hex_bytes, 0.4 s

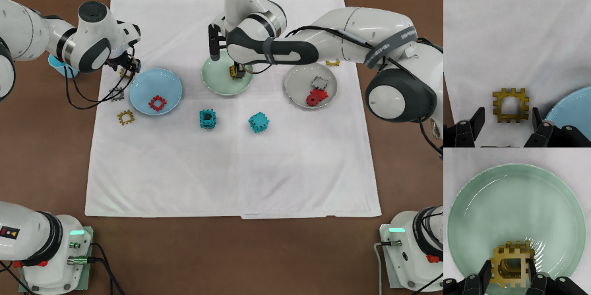R 41 987 654, 0 100 -4, -7 4 100, 50. L -364 996 661, -7 99 16, 97 10 -23, 65. Camera 1031, -2 94 34, 100 2 0

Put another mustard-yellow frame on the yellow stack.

7FC7FD7F9800800800A998007FE818800800800440
